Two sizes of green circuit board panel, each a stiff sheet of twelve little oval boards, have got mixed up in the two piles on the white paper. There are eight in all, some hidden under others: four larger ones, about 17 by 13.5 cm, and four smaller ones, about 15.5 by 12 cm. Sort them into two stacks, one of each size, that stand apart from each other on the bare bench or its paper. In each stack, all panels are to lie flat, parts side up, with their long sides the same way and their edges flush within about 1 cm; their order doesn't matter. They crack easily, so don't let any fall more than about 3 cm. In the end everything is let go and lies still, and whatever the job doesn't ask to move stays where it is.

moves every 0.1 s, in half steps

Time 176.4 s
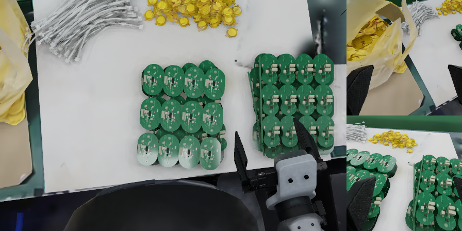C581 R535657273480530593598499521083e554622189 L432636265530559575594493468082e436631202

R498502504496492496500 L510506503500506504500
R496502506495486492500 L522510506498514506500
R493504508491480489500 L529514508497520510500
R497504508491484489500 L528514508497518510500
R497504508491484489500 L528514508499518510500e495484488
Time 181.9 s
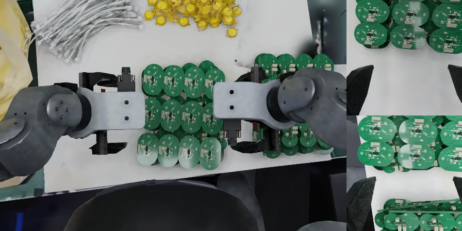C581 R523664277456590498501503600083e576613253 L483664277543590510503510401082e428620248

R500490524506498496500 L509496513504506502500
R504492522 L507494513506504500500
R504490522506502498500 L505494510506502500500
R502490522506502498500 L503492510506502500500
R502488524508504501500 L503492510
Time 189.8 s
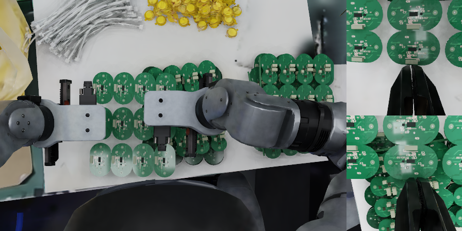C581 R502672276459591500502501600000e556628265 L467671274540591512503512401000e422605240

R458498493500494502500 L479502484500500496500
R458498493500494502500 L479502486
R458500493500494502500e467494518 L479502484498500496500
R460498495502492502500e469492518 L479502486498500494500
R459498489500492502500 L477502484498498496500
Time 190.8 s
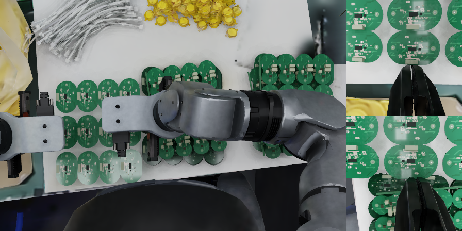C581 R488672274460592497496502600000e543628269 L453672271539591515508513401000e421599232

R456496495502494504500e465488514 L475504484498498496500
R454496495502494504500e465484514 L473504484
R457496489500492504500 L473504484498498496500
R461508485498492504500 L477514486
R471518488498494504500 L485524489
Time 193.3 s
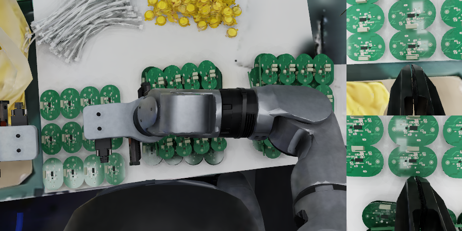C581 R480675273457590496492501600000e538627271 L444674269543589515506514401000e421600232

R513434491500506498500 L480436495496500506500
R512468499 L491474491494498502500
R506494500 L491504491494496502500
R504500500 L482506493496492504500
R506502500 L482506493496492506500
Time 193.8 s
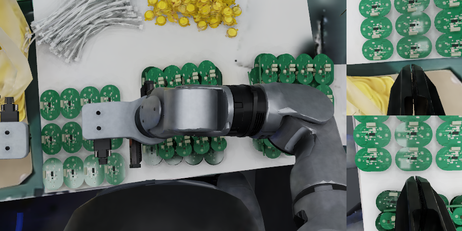C581 R481669272457590497494500600000e538627271 L445668269544589514504513401000e421595229

R504502500 L482506493496492506500
L482506495498494506500
L490504495
L494502498
L496502498
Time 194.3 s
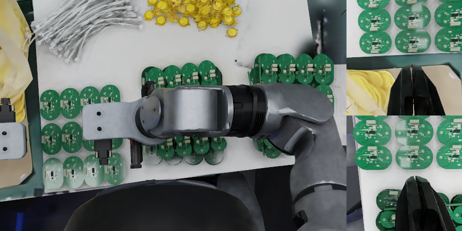C581 R482669272458591497494500600000e538627271 L443668268542590514507512401000e421595229

hold
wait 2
R502492500 L500492500
R504484500 L500484500
R514484501 L514486503
R522490504 L529490508498502498500
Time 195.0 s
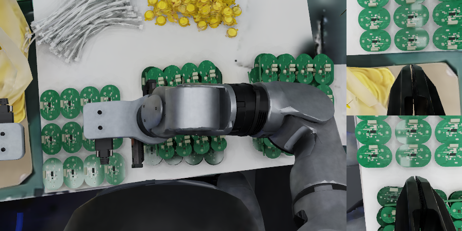C581 R483667272458591497494500600000e539626271 L443667268540590513507512401000e422594228

R530496504e537478511 L537496509
R532500502e541474511 L539498509
R530502496 L539498509
R528502494 L541496511
R530500500 L541496511
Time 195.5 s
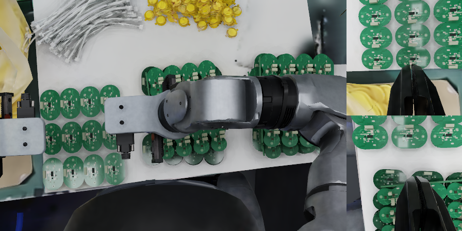C581 R490667274458591498495500600000e547622273 L450667269541591512506511401000e421595230

R528502498 L535498511500502498500
R528502500500500500500 L535498509
R530502502e534476498 L537496511498502498500
R534502504e538472497 L539496509
R532504500 L539496509
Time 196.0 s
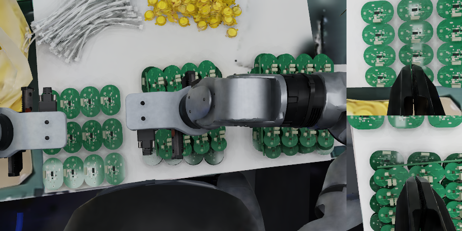C581 R497667275458591499495499600000e554617272 L457667271541591511506509401000e421597233

R528504496 L540498507
R532502500498500502500 L541496509
R534502506 L541496509500502498500
R530502504 L535496509
R528502504 L535496509
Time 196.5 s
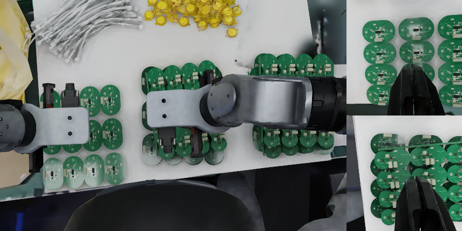C581 R503667276458590497495501600000e561614269 L464667272541591510505509401000e422601237

R530504502 L535496509498502498500
R534504504500502498500 L539496509
R534504504 L539496509
R536504505 L539496509
R536504505 L539494509
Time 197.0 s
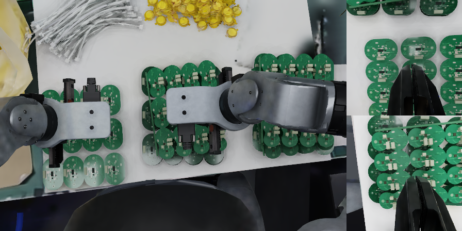C581 R510667277458591498496501600000e567611266 L471667273542591509505507400000e423605242

R536504503 L539494509500502500500
R530504502 L533494508
R532504504 L533494508
R532504504 L535494509
R538504505500502500500 L541494509500504498500
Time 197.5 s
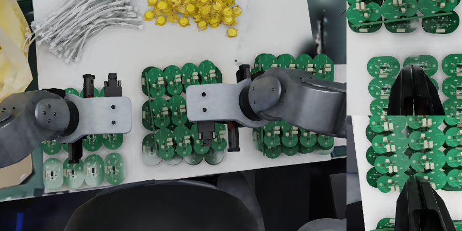C581 R516667278457590498496501600000e571608262 L478667274541591507505506400000e426608248

R538504505 L539494509
R538504505 L537494509
R536504507 L537494511
R538506505 L537494513
R536506505 L533494512500502498500
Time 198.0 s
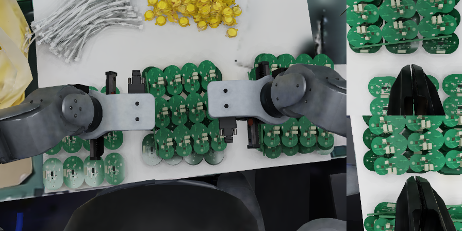C581 R523667279457590498496500600000e575605258 L485668275541591506504505400000e430612255

R536504505500502498500 L533494512
R536504505 L535492513
R540504505 L539492511
R542506505 L539492513
R542506505 L539492513502502498500
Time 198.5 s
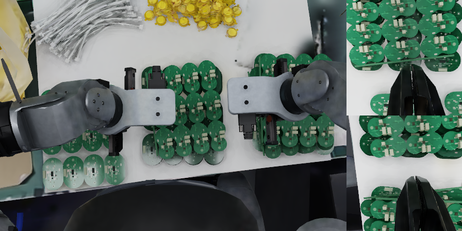C581 R529667280456590499497500600000e577602254 L492668277541591504503503400000e436615260

R542506503498502498500 L539492513
R542504503 L539492513
R538504503 L535490513502502498500
R538504503 L535490513
R540504503 L537490513500502498500
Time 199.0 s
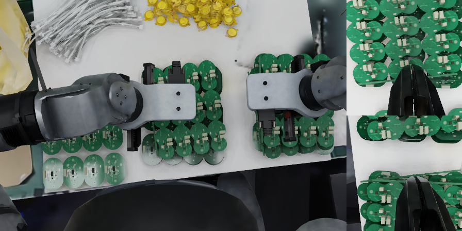C581 R536667281456590498497500600000e579600251 L499668278541591503503502400000e442617264

R546504503500504498500 L541490511
R546504503 L539490513
R546504503 L541490513
R544504503 L541490513
R544506501 L541490513
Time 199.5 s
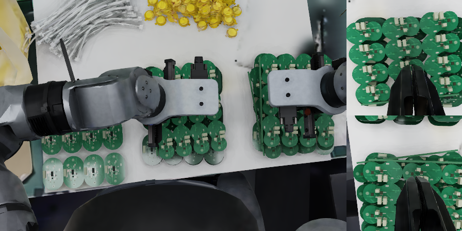C581 R542667283455589499498500600000e580599249 L506668279541591502503501400000e449619267

R542504501 L537488513502502498500
R544504501 L537488513
R544504501498504496500 L539488511
R548504501498504496500 L541490509500504498500
R548504501498504496500 L541490511
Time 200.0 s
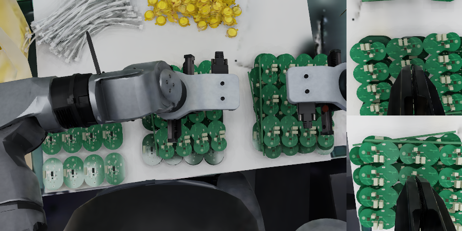C581 R549667284455589499498500600000e580599248 L513668281541591501503500400000e456619270

R550504502498504496500 L541492511
R550504500498504496500 L541492511
R548504499 L541490513
R544502499 L537488513502502496500
R542502499498502496500 L535488511
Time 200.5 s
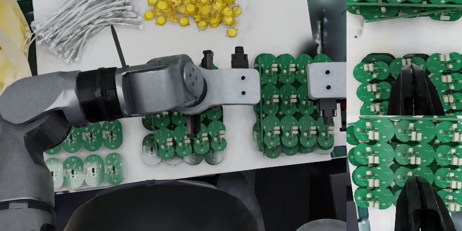C581 R555667285455589500499499600000e580599247 L519668282541591500503498400000e463619271

R540504499 L535490509
R538504497 L533490508504504498500
R534504496 L531488508504504498500e526484506
R532504496498504496500 L529488508502504498500
R532504496498504496500 L528490504
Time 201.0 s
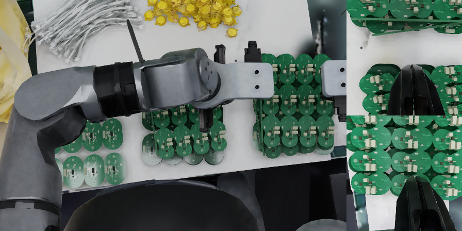C581 R560667286455589500499499600000e580600247 L524668284540592500503499400000e467617272

R530504494496504496500 L528492500
R528504494 L526490500502506496500
R526504496 L524488502502506496500
R524502496 L524488504502504496500
R524502496 L522488504
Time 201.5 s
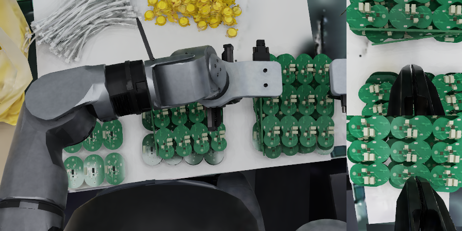C581 R563667287456590500499500600000e580601248 L526669284541591498503497400000e470617272

R523502494 L522488504504504496500
R522502496 L522486504504506496500
R520502495 L522488504504504498500
R520502495 L520488503504504498500
R520502495 L520490501504504498500
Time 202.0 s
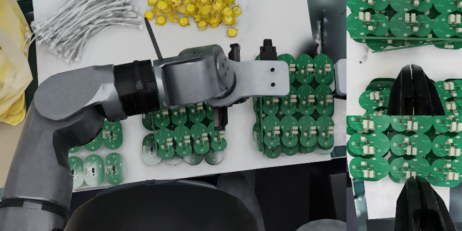C581 R565667287456590499499500600000e580601248 L529669285541591498503497400000e472616272

R520500495 L520488503504504498500
R520500497 L520488503504504498500
R522500498 L522488502504506496500
R522500498 L520488501504506496500
R520500497 L518490503504504498500
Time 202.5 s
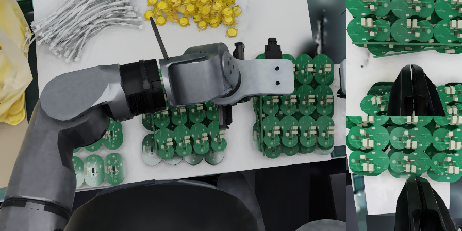C581 R567667287456590499499500600000e580602248 L530669285541591498502497400000e474616272

R516500497 L516488501
R512500497 L514490501504504498500
R512500495 L512488499504504496500
R510500495 L512488501504504496500
R512500495 L512488499504504496500
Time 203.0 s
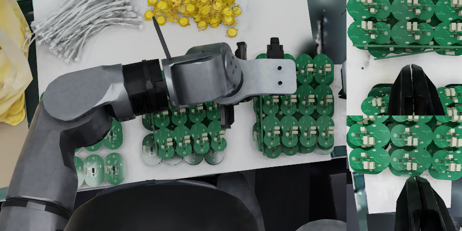C581 R568668286456590499499501600000e580602248 L531668285541591498502497400000e475616272

R510498499 L510490499
R508498501 L508492499
R504498498 L504496500
hold
hold
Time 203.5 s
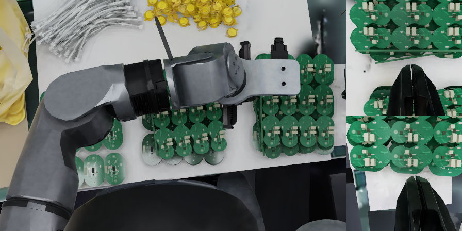C581 R569667286457590499500501600000e580602248 L532667285542591499501498400000e475615272

hold
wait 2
R498510500 L504510498
R498520498 L506518496
R496526496 L506524498
R498524494 L502524498
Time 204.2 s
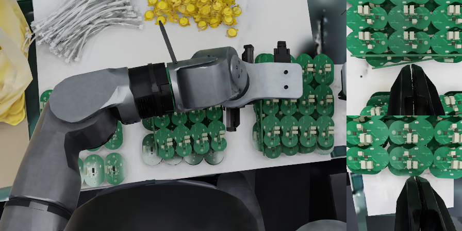C581 R568670286456590500501500600000e580603248 L534669284543590499500498400000e476617271

R498524494 L502522500
R498524496 L500522500
R498522496 L500522500
R500516496 L498518502
R496510494 L502512500
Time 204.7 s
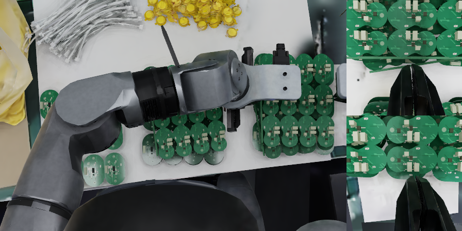C581 R567673286456590501501500600000e579605249 L534672285543590499501499400000e477618270

R492508493 L506506498
R488506493 L508504499
R492506493 L506504500
R490504495 L506502502
R490504497 L508502501
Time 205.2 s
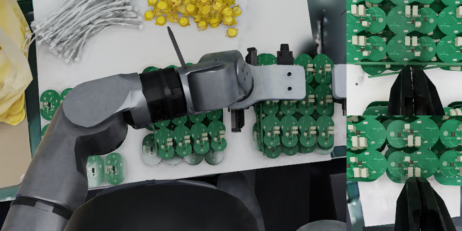C581 R566673286457590501503500600000e580605249 L536673285542591499502498400000e479618270

R490502497 L508502501
R490502497 L508500501
R490502495 L508498499
R490494497 L508490499
R490486497 L508482499
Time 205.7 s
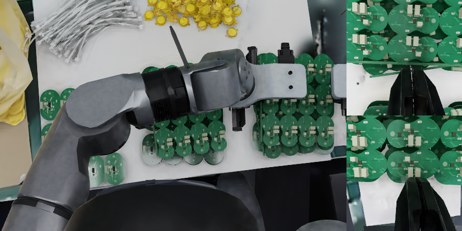C581 R566673286458591501503501600000e580604249 L536673285541591499502499400000e480618270

R490484497 L506480496
R490486499 L506482494
R488490501 L506488494
R490494503 L506492496
R490496503 L506496496
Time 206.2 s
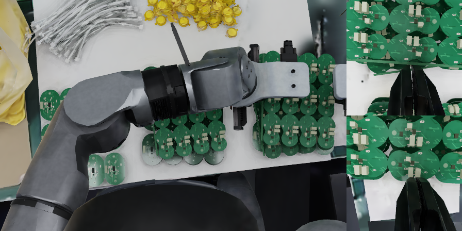C581 R566671285459591500502501600000e580603248 L536670285541591500502499400000e480616270

R490496503 L506496496
R490498503 L506496496
R490498503 L506496496
R490498503 L506498496
R490498503 L506498496
R492498501 L506498496
R492500501 L506498496
R492500501 L506498496
R480500501 L494498496
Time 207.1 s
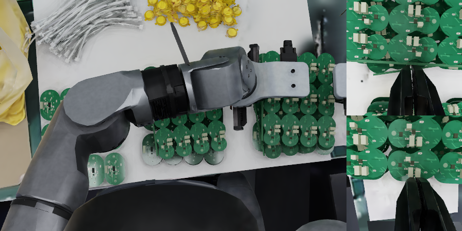C581 R566671286459591500502501600000e580603248 L536670285541591500502499400000e479617270

R468498500 L482498495
R458498499502494502500 L475498490498500498500
R460500497500494500500 L473498486
R460502497500492500500 L475498486498498498500
R462502495500494500500 L475498486
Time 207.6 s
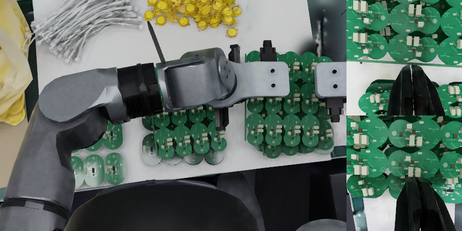C581 R559671286458591500500501600000e580602248 L528671285540592500504499400000e472618271

R462502495500494500500 L477498486500498498500
R468502496 L483496489
R468500498500494500500 L483496491
R464502497500494502500 L479496490500500498500
R460502497500492502500 L475498490498498496500
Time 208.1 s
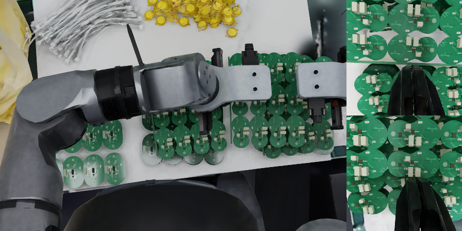C581 R553670286458591499498501600000e579601249 L522671284540592501506499400000e466619271

R460502495500492500500 L473498488
R460500497500492500500 L475498490500498498500
R460500497500494500500 L475496490
R460502497500494500500 L472498492500498498500
R464500495500494500500 L478496492
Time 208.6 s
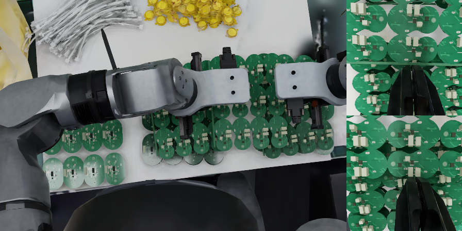C581 R545670286458591497496501600000e579602251 L515671282540592502509499400000e459620270

R466500498500494500500 L480498493
R464500497500494500500 L478498492500498498500
R460500497502492502500 L472498494
R458500497502492502500 L472498492500498498500
R458500497502492500500 L472498492500498496500
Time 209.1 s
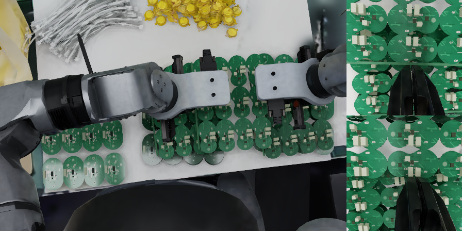C581 R538670286458591496493501600000e577604254 L508671281540592503511498401000e452620268

R460500499500494500500 L474498492
R460498497500494500500 L476496492500498496500
R468500498 L482496493
R466498498502494502500 L480498493500498498500
R464498497502494502500 L478498492
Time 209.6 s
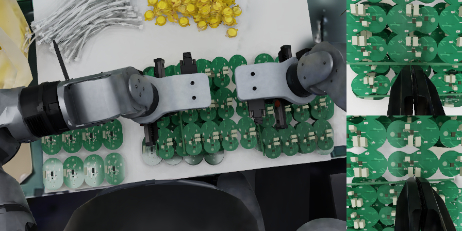C581 R532671286459591495491501600000e575605257 L502671280540592504513499401000e446620266

R458498497502494502500 L474498492500498496500
R458498497500494502500 L472498492
R458498497500494502500 L474498492500498496500
R460498497500494500500 L474498494
R460498497500494500500 L474500494500498498500
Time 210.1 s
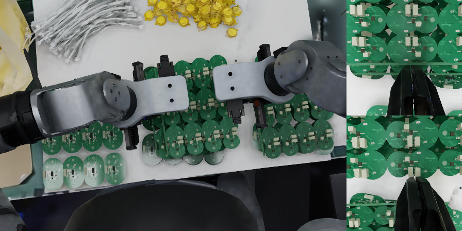C581 R525670286459591494488501599000e573608261 L495671279540591505516498401000e440618262

R466498496502494502500e487518513 L480498495
R472504496e489520507 L484506495
R476508498504494502500 L486512497
R482506503504494500500 L492512499
R488506501 L500510500
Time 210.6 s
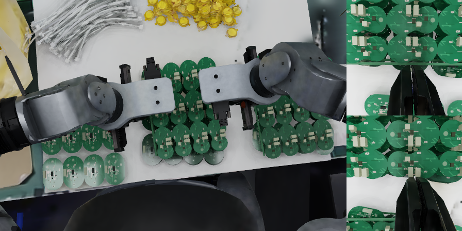C581 R521672285459591493487502599000e570610262 L491672279540591505516498401000e436617259

R494504502 L502508500
R492504499 L502508498
R494506500 L500508496
R494506498 L500508496
R496508500 L498510498
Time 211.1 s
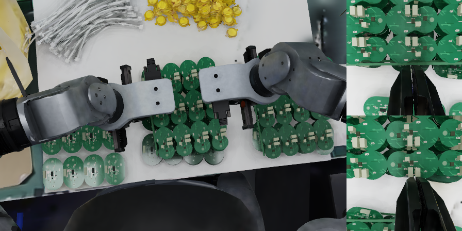C581 R521673285459591493487502599000e570611262 L491673279541591505516498401000e436618259

R498510500 L496510498
R500510500 L492510497
R502508500 L490506497
R504506500 L488506497
R508506501 L486506497
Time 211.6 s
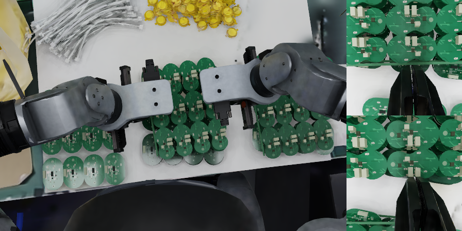C581 R521674285457590493486501599000e570611262 L491673279543590505515498401000e435618258

R510506501 L484506497
R512504501 L482506497
R514502501 L482506495
R514502503 L482506495498496506500
R516482501502502496500 L480486497498498506500
